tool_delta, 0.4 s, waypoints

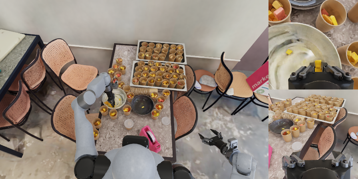R 486 1037 369, -24 60 76, 95 -1 31, 90. L -151 1272 681, 19 94 -28, -20 -24 -95, 18. Camera 1298, 2 83 56, 100 -2 0

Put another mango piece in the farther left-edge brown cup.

L503508481500500500493
